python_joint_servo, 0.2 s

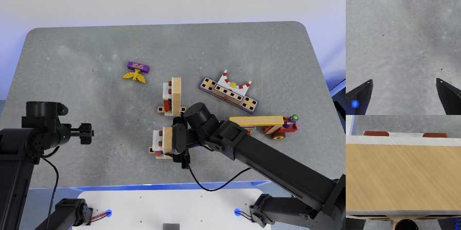R joints 46 81 61 -31 -26 -37, 211 9 158, 6 71 -70, 100 -2 7, 63. L joints 1 61 65 -67 0 0, 241 298 197, 43 -1 -90, -2 -100 0, 74. Camera 5 -8 847, 41 0 -91, -1 -100 0
right.servo_j([0.807, 1.420, 1.063, -0.540, -0.450, -0.646])
right.gripper.move(0.063)
left.servo_j([0.011, 1.064, 1.136, -1.178, -0.001, -0.002])
left.gripper.move(0.074)

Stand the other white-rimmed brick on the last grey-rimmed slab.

right.servo_j([0.803, 1.412, 1.041, -0.567, -0.490, -0.630])
right.gripper.move(0.022)
left.gripper.move(0.075)
